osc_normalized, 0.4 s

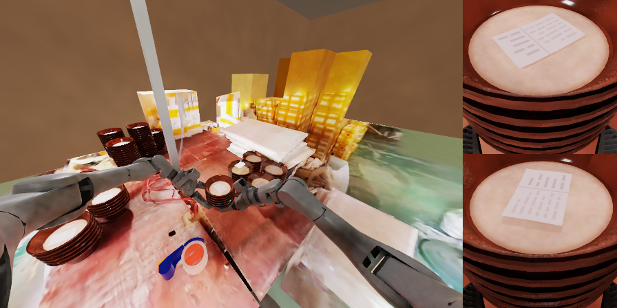R 525 36 46, 43 55 -71, 79 -62 0, 119. L 557 138 46, 3 -70 -71, -100 -4 0, 120. Base. Camera 43 23 643, 86 -1 -51, 0 -100 0

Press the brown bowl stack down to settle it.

[-0.002, 0.000, 0.001, 0.002, -0.003, 0.003, -0.98, 0.002, -0.001, 0.010, -0.002, -0.004, -0.002, -0.98, 0.000, 0.000, 0.000]
